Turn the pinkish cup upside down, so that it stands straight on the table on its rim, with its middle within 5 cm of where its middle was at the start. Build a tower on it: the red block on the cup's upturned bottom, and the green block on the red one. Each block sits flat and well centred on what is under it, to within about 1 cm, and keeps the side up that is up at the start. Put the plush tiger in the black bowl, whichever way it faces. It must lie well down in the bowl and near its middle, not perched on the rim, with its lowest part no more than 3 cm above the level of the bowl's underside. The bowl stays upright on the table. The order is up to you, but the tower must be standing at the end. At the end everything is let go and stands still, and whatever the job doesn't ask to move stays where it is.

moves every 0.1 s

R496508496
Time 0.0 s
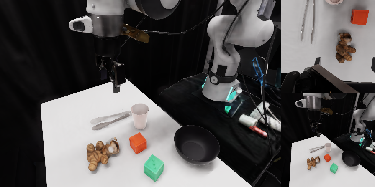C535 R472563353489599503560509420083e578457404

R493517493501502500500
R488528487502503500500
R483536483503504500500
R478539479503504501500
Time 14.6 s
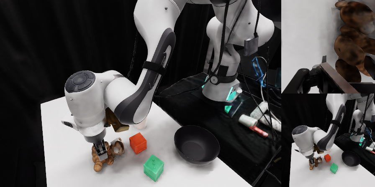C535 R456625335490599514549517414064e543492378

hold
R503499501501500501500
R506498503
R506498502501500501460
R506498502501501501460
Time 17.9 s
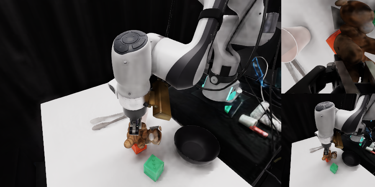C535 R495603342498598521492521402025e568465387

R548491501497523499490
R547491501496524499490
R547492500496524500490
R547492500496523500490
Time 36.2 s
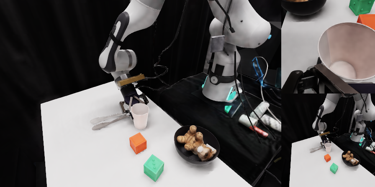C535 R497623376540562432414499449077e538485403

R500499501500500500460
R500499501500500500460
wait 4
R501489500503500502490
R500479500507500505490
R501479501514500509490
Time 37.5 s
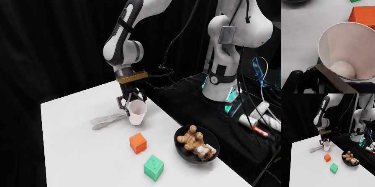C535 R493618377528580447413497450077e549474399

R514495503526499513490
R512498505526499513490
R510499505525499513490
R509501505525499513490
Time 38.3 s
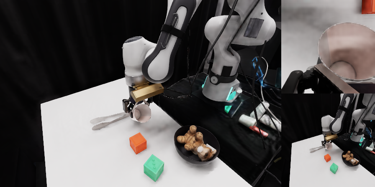C535 R495620378501600498414500449077e567466388

R503508503524499515490
R500511503525499515490
R496514505526498516490
R492515506528498517490
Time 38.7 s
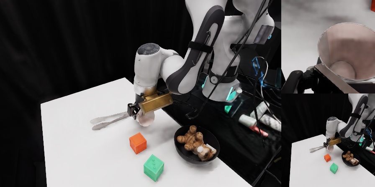C535 R498621377491598516413500451077e574467378

R489514507529497518490
R486513507524497515490
R483511505519496513490
R481509504514496510490
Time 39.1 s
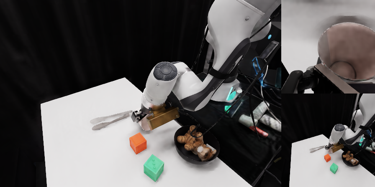C535 R500626378479590538413501450077e586479358

R481507504510497508490
R483505502508498507490
R486502499506498505490
R489501497504497504490
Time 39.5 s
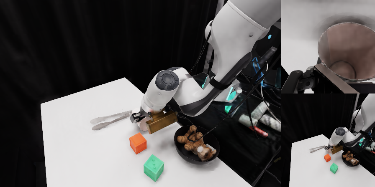C535 R498628380476587544413501450077e588485353

R491500496503497503490
R492499496503498503490
R492499496503498503490
R492499496503498503490
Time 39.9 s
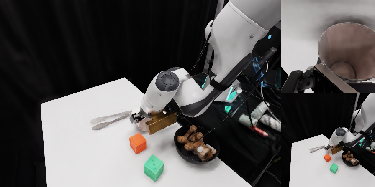C535 R497628380475587544413500450077e588485352

R492499497503498503490
R494499499503498502490
R495499501
R497499502
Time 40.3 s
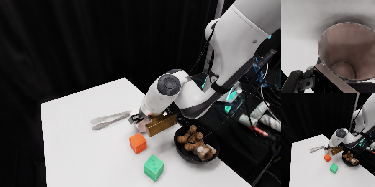C535 R496628379472585546414500448077e589487351

R499499502
hold
hold
R502500499
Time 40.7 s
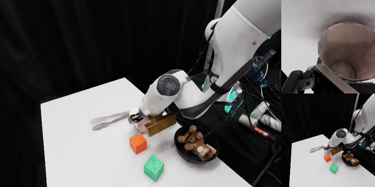C535 R495628380472584546414500448077e589488350

R503500499
R503500499
R503500499
R503500499
R503500499
R503500499499500499514
R503500499499500499507
R503500499499500499507
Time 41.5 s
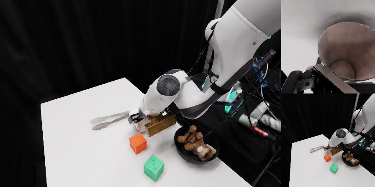C535 R495628380472584546414500448081e589488350

R503500499499500499505
R503500499
R503500499
R502500500
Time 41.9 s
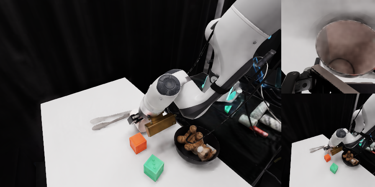C535 R495628379472584546414500448083e589488350

R502500500
R502501501
R502501502
R501501502
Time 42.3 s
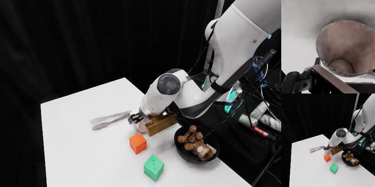C535 R495628379472585545414500448083e589487351

R501501501495500497500
R500501500490500494500
R499500499484500491500
R497498499479500488500
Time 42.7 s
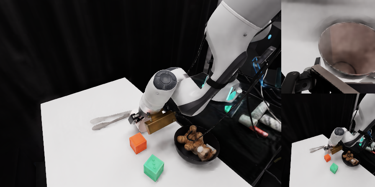C535 R496629380477589540415501448083e583483356

R497495498475500487500
R498493496474501486500
R499492495473501487500
R500494495474501487500
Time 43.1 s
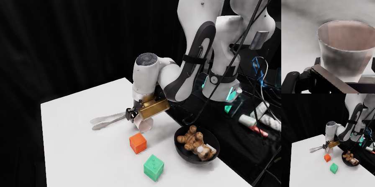C535 R495628380491598516415501448083e567472377

R502497496476501487500
R505502497477501486500
R505506496478502485500
R503509493478502485500
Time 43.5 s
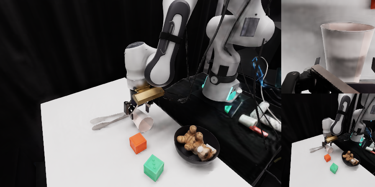C535 R496625381503600493415499447083e560467395

R502511492478502485500
R501512490477501485500
R501514489476501484500
R500516489476502484500
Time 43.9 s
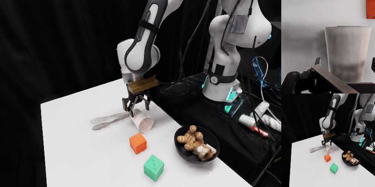C535 R497623381517594471415499447083e555468403

R498520489476502484500
R497523489477502484500
R496525487476502484500
R495525486476503484500
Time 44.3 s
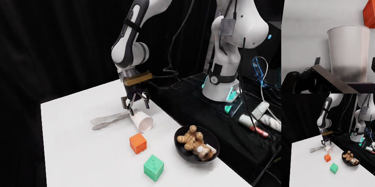C535 R498622382530582452415499447083e549472410

R494525485478503486500
R493524485481503488500
R494523484486503491500
R494521483491503494500
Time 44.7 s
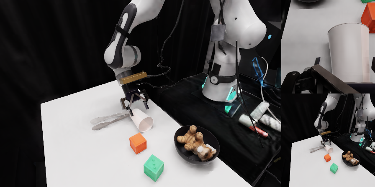C535 R497624383538571440415500447083e541479414

R495519483494503496500
R496517482495503497500
R497516484495503498500
R498516485495504497500
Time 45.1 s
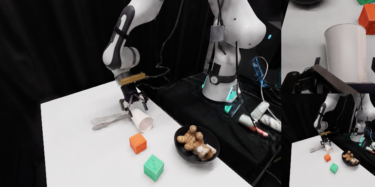C535 R496624381537569439415499447083e540481414

R499517489496503497500
R501516494498502497500
R502512497
R502507499
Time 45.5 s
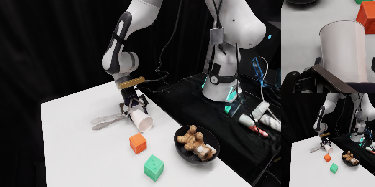C535 R496629378538567436414500449083e537484414

hold
R500496501
R500495501
R501495501
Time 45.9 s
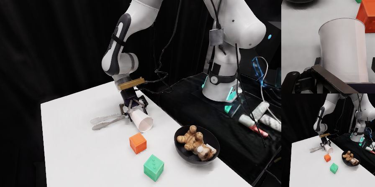C535 R496629378538567436414500449083e536485414

R502495500
R502496500
R502496500
R503496501
R503497501
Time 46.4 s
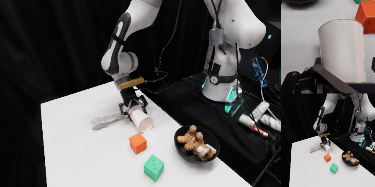C535 R495629378538567436414500449083e536485414

R504498501
R504499501
R504500501
R503501501
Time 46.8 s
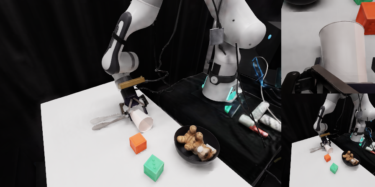C535 R496628378538567436414500449083e537484414

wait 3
R498501501
R498501501
R499501501
hold
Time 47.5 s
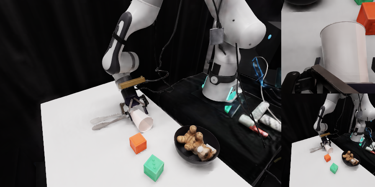C535 R496628378538567436414500449083e537484414

hold
hold
hold
R500500500500500500460
R500500500500500500460
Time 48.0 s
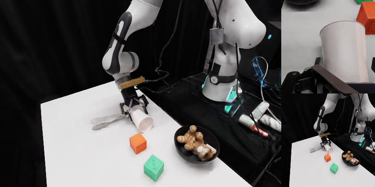C535 R496628378538567436414500449078e537484414

R500500500500500500460
R500501500500500500460
R500501500500500500460
R500501500500500500460
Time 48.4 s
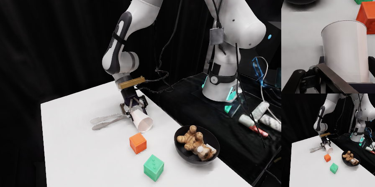C535 R496628378538567436414500449072e537484414

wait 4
R500492500505500503490
R500483500510501506490
R500479500516502509490
R503476499521502511490
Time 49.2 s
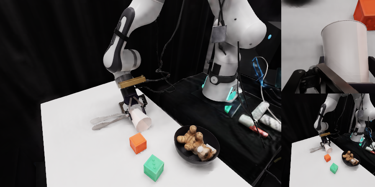C535 R494627379533573440413499451072e540481413

R506476499523501512490
R508479500524501512490
R509482502524501513490
R508484504524502512490
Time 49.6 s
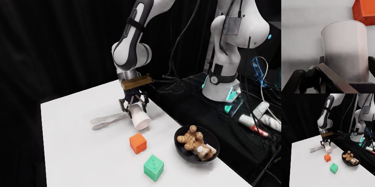C535 R494622378522588459411500453072e551470406

R507486504524502512490
R505486504523502512490
R503486503523502513490
R503486503522502513490
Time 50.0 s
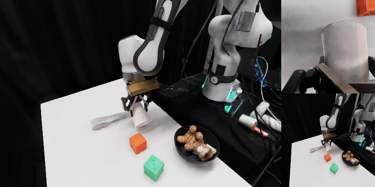C535 R495619379507599486410500456072e562465400

R502488502522502512490
R502489502522502512490
R501492501522502512490
R500495501522502512490
